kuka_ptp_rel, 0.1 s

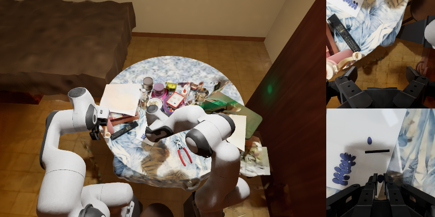R joints 14 24 21 -126 -16 147 14, 446 51 60, -1 -2 -100, -20 -98 2, 11. L joints 4 -40 7 -145 5 103 52, 324 343 357, -4 0 -100, -100 -1 4, 85. Camera -126 4 1250, 56 -1 -83, -2 -100 0

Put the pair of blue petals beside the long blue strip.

R: PTP_REL {A1 -0.01, A2 0.39, A3 -0.19, A4 0.01, A5 -0.17, A6 0.52, A7 -0.20}
R: GRIP(0.0)
